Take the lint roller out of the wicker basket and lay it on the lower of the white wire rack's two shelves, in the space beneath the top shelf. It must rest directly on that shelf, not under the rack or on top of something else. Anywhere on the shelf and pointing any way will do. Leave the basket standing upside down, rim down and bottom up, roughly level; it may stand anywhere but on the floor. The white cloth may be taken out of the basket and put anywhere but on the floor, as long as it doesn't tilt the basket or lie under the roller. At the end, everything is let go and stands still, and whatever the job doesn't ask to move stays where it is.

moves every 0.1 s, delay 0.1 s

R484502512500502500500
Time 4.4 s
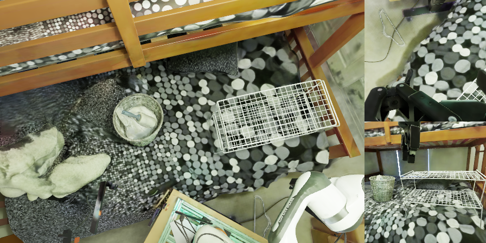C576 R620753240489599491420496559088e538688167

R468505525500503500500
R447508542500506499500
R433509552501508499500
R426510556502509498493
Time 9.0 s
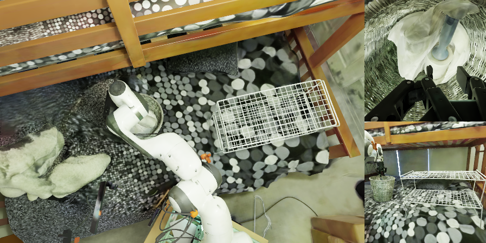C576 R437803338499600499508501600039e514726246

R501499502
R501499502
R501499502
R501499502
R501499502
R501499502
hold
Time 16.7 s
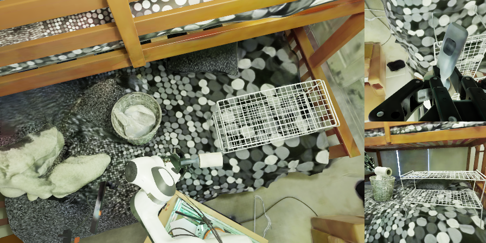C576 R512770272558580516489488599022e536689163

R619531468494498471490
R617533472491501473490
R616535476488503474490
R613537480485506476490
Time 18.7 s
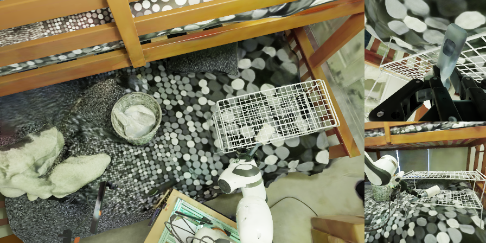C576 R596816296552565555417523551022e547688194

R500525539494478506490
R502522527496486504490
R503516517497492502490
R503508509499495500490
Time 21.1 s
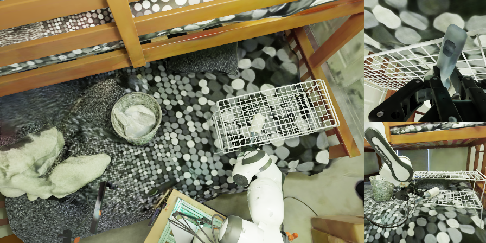C576 R596822305538571559408521533022e555691206

R498498500
R498499500
R499499499501500500523
R499499499501500500523
R499498499501500500523
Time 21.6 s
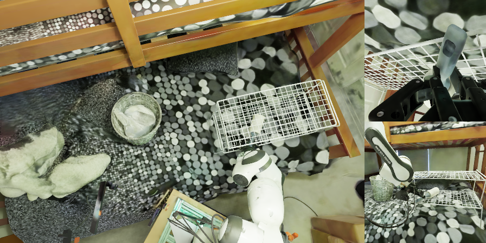C576 R596822306538571560408521533025e555691206

R499498498501500500516
R496489489501501500507
R494480479501503499500
R500471465502507497500
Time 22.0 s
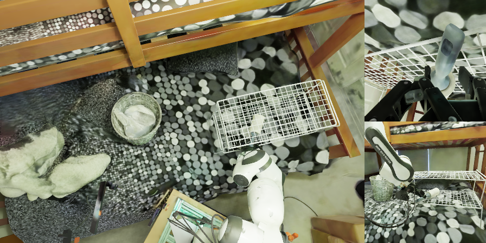C576 R596821305537571560408521533045e554690203

R507465454503511494500
R525465442505518489500
R541466434506523486500
R550469435507526483500
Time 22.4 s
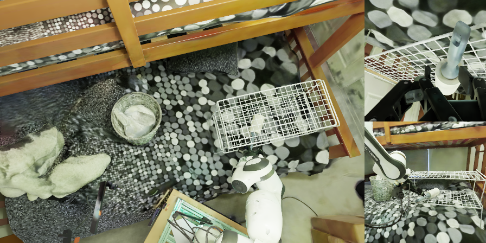C576 R601812295549566558414523546045e548688193

R551472438506527483500
R540468449505524484500
R531464458504521485500
R516451471503516486500
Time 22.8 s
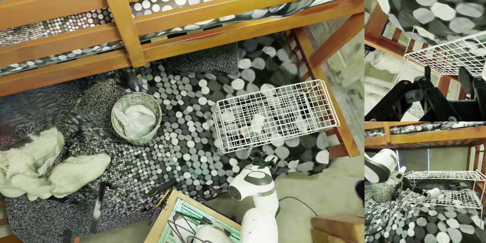C576 R615803283569554548431529566045e540687181

R506440478503513487500
R492429488503509488500
R483423493503507489500
R472430496501503491500
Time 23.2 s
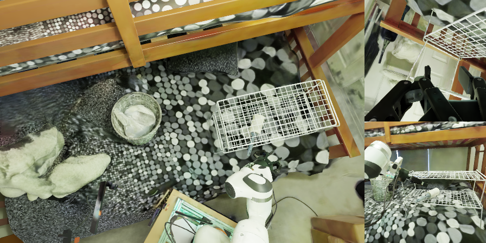C576 R615786284577546545439531573045e532688171

R464439498500500493500
R449455503497494497500
R437466507495490500500
R425480511492485504500e497519454
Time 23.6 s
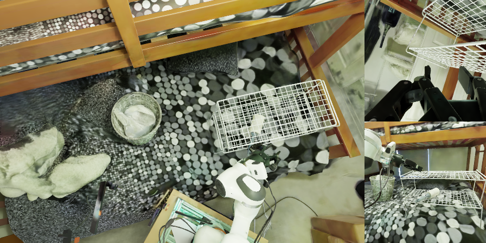C576 R601763290577540550437533571045e523694156

R417489513490482506500
R414500514488480507500
R413508515487479508500
R413516515485479509500
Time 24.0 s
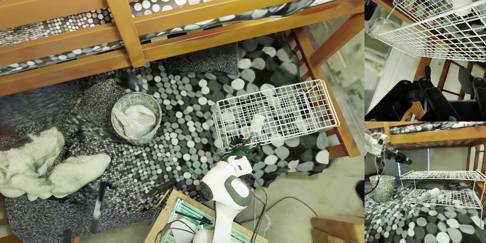C576 R578757296565546561424533556045e524697147

R414520517484479510500
R415524518482479510500
R416528521481479510500
R417533522479479510500
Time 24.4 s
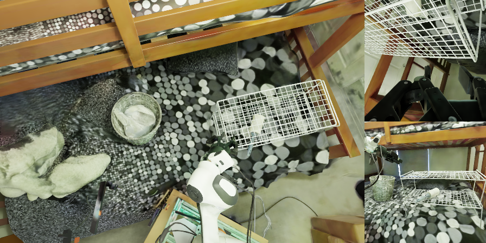C576 R549758302544557569410530532045e534696146

R416536523478480510500
R416538524477480510500
R415540524477480510500
R414541524476480509500
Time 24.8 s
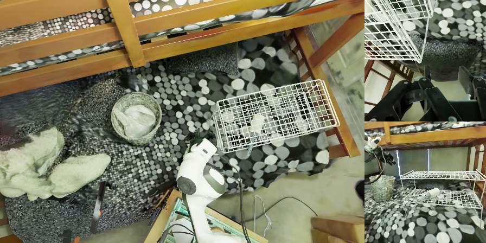C576 R519764310519572567402521504045e543690160

R413541524476480508500
R412541524476480507500
R412542523476481507500
R412542522476481506500
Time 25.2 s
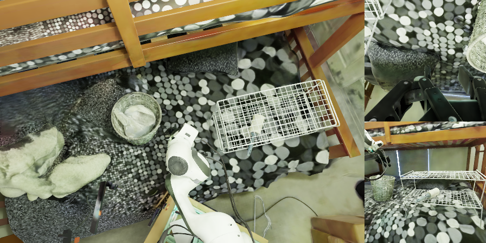C576 R492770317497583555402510481045e543687179

R411542521477482505500
R410542520477482505500
R408541519477482505500
R407541518477483504505
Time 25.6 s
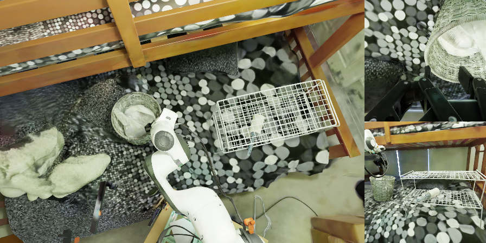C576 R467778323483591539407498464045e535690200

R405541517478483504505
R404542515479485504500
R404542513480486504500
R416539509483489503500
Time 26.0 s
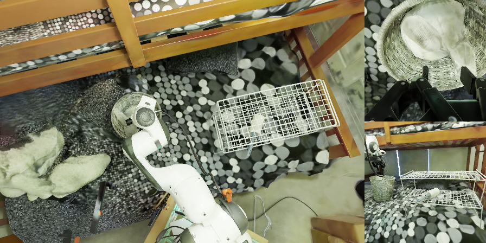C576 R441785330475594522412488453050e523698218

R427536505486491503500
R451527499489493502500
R470519494491495501500
R484513489492496500500
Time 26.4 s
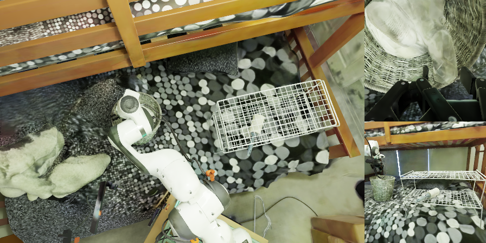C576 R426792334472595516415483450050e516708229

R490509485493496499500
R492509482493496499500
R493510481493496499500
R493512481493496499500
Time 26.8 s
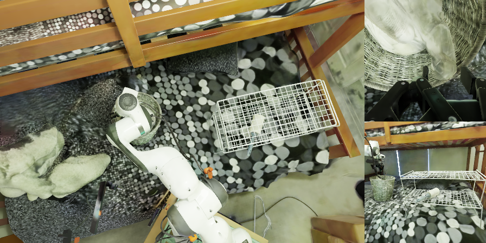C576 R425791336471595516415483450050e514710231

R494513481493496499500
R494513481493496499500
R494513481493496499500
R494513481493496499500
R494513481493496499500
R494511484494497499500
R496507490496498499500
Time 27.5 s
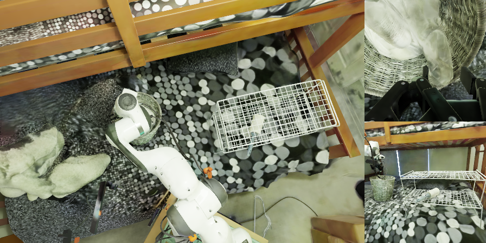C576 R423794332472595511416481449050e514710231

R498503496
hold
hold
hold
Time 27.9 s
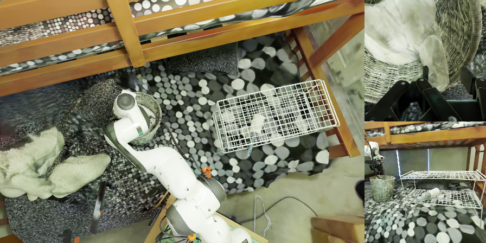C576 R423794331472595509417480448050e513710232

hold
hold
hold
hold
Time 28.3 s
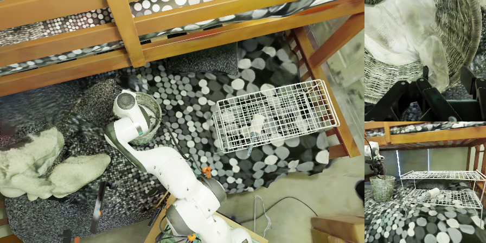C576 R423794331472596509417480448050e513711232

hold
R497510501
R494520502500499500500
R490531504
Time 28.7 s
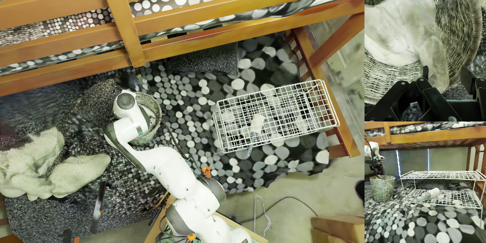C576 R423796330472596508417480448050e513712232

R487539506500498501500
R485539509
R484537511502499502500
R485529510503499502500
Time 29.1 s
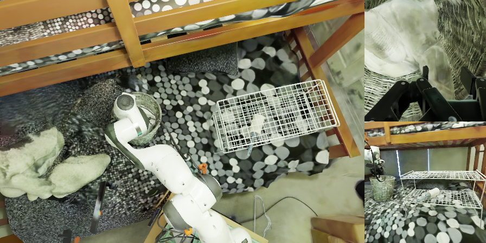C576 R420808330473596505418480447050e510716235

R486522509503500502500
R490512508504500502500
R492506507503500502500
R494507505503500501460
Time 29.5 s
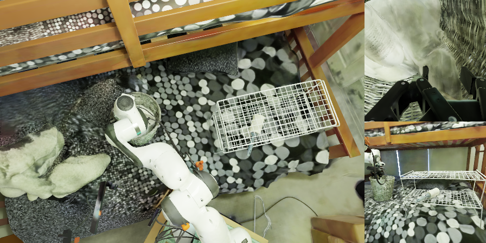C576 R418812332472596505418479447050e509719238

R495507504503500501460
R495507504503500501460
R497509503503500501462
R497509503502500501467
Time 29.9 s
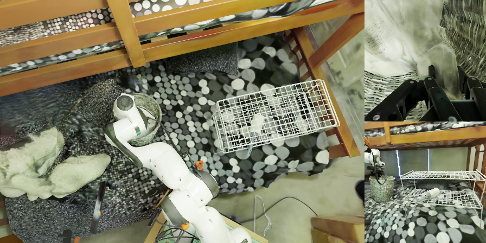C576 R418812332472596505418479446033e508720238

R497509503502500501468
R497509502502500501468
R496509502502500501469
R496509502
R496509502
R496509502
R496509502
R497507502503500499490
R497504502504499496490
R497501503505498494490
R498497502505498492490
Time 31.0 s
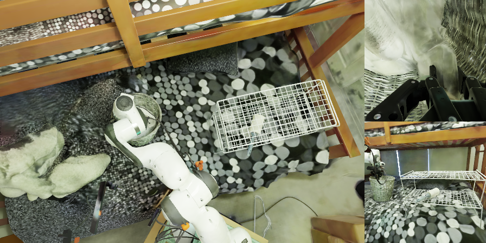C576 R418812332474596507419482444030e508720237

R498492502505498491490
R500487502506498489490
R501475504506498488490
R502464505506499488490
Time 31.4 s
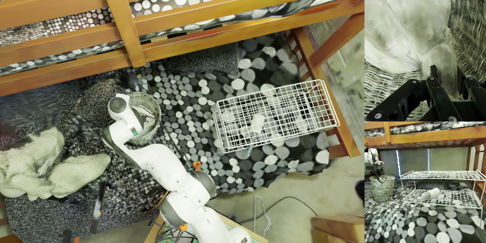C576 R418810332482598511421492439027e506720236

R503448506506499491472
R505436506506500494473
R509425500509497495474
R512417493511495495490
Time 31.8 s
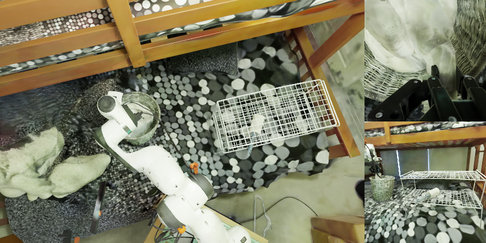C576 R417799334488598514423499437025e505719234

R514412482514491494490
R515410473516487494490
R518413465519485493490
R521416460521484493490
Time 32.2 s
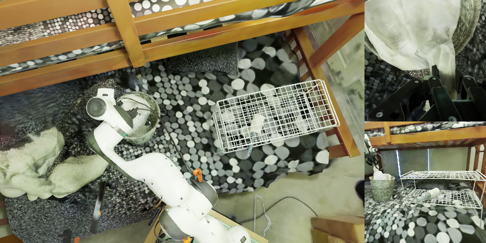C576 R417771331488595528431512429024e509709226

R524427458521485494490
R526437459521486494490
R537452459520489492490
R547463460520491489490
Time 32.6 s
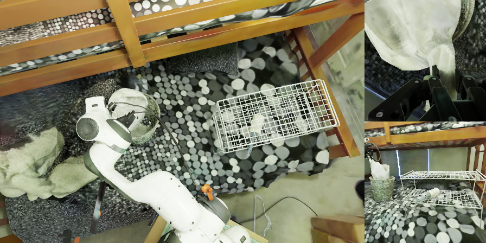C576 R420752322488590542441527424024e516698214

R562475457519495484490
R574483455519497481490
R582495453516501480490
R588504451514503480490
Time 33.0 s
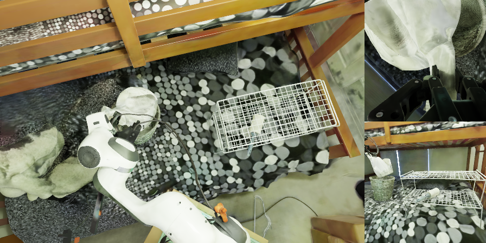C576 R434744313499583555452548427024e527691200

R586519450509506484490
R582530450506508488490
R572544451501510495490
R565554454498511500490
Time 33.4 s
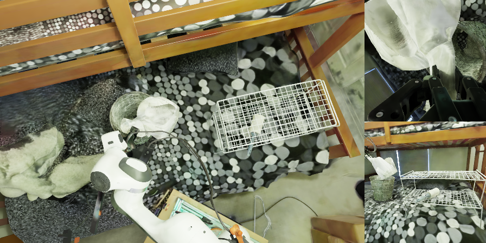C576 R454751301513580559457558431023e537687186

R553562458495511507490e532500465
R543568461493511513490e529501472
R533573464492510516490
R526576466493509516490
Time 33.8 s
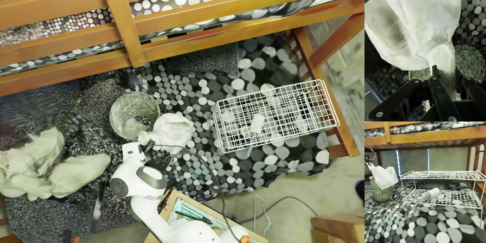C576 R468770291517584551447551432023e543687180

R520577469494508514490
R516577472496507512490
R511571478497505510490
R508566486499504508490
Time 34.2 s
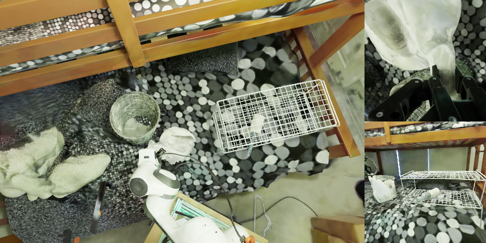C576 R473796282509590542436537433023e544687181

R507555493501503505490
R506546498501502503490
R503529499502501503490
R501515499502500502490
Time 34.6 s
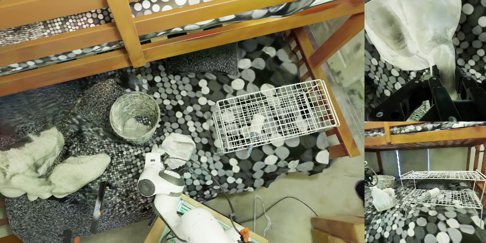C576 R475810281508591540434535434023e540687186

R501505499502500502490
R501500498503500502490
R501498499503500502490
R502498499503500502490
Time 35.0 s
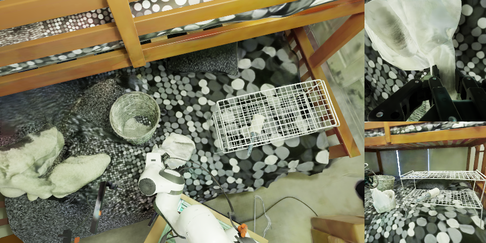C576 R475813281507592540433534434023e539687188

R502499499503500502490
R502499499503500502490
R502499499503500502490
R502499498503500502490
R503499498503500501490
R503499497
R503499497
R503499497
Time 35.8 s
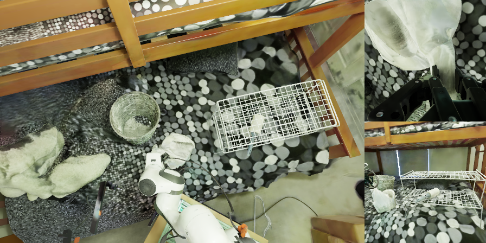C576 R474812281507591541433535434023e539687188

R504499497
R504499497
R503499497
R503499497
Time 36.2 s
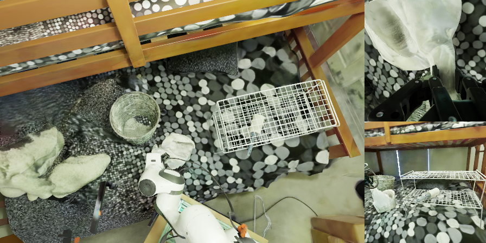C576 R475812281507591541433535434023e539687188

R503499497
R503499497
R502499497
R502499497
R502498497
R502498498
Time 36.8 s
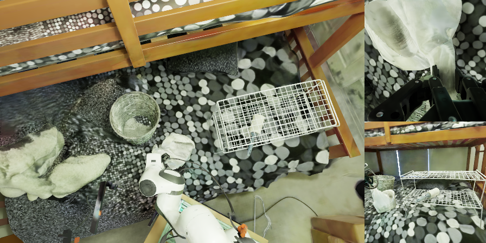C576 R475813281507591541433535434023e538687188

R502497498
R503497498
R502498498501500501526
R501498499501500501526
R501498498501500501526
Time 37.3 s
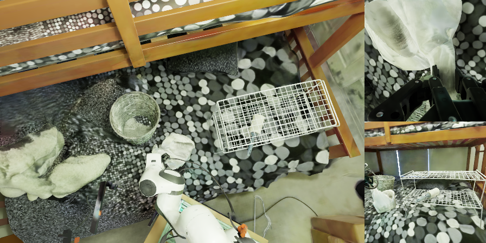C576 R474813281507591541433535434031e539687188

R501498498501500501519
R501483494500500501510
R500469490500501502500
R498458493499503504500
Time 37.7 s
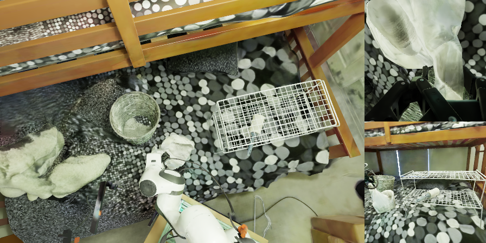C576 R474810281505591542432534435050e540687186

R498453496498505504500
R496455511497508507500
R494461525495510509500
R491471548494513514500
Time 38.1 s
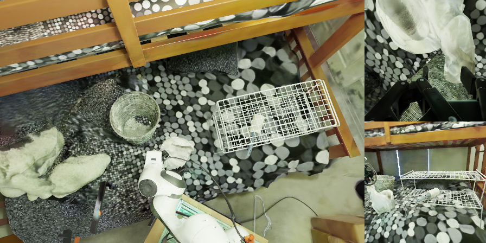C576 R472796285500590543424528441050e543687182

R488479566494516517500
R488490577495518521505
R487499584497519524505
R495510580500519525500
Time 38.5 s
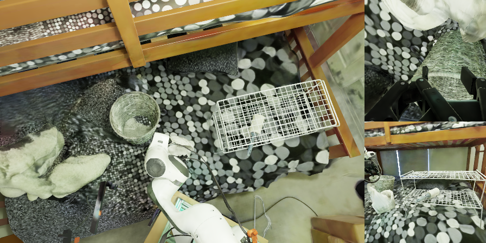C576 R471788304489590541410509457055e541687189

R503516574503519525500
R508524566505517522500
R509529559506515520500
R503534550505511514500
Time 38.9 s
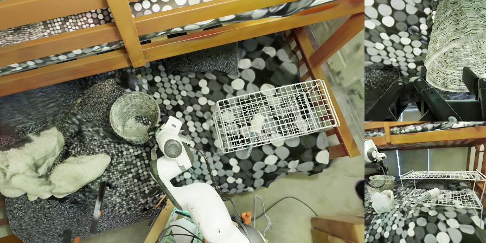C576 R473792322476585547404488473055e536689200

R496538545504507509500
R492529531503503504500
R491519520
R493509512
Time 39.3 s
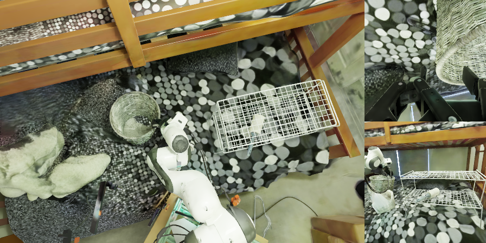C576 R474801334472580553404480481055e529693211

R495503507
R496500504
R497501503
R497502502
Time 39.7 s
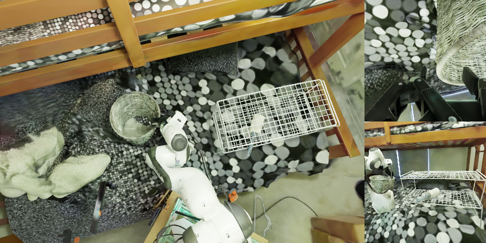C576 R473801335472580553404479481055e528694213

R498502502
R498502502
R498503502
R497503502
R497503502
R497503502
R497503502
R497503502
R497502502
R498502502
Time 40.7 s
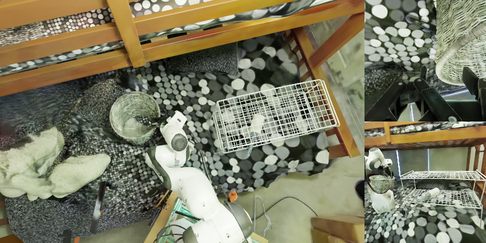C576 R473802335472580553404479480055e528694214

R499502501
hold
hold
hold
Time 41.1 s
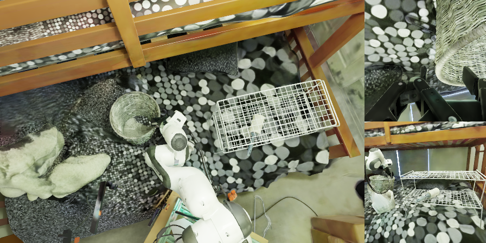C576 R472802335472580553404479480055e528695214

hold
R497507505
R494514510
R491523516501501499492
R489529520501501499492
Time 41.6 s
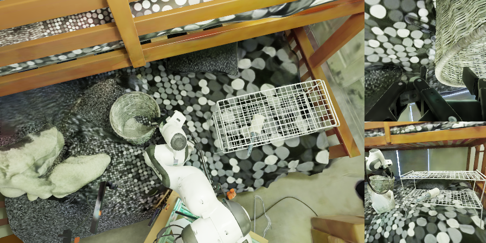C576 R471805337472580553404479480053e526696217

R488530521501500499492
R487528521
R488522518
R491517517
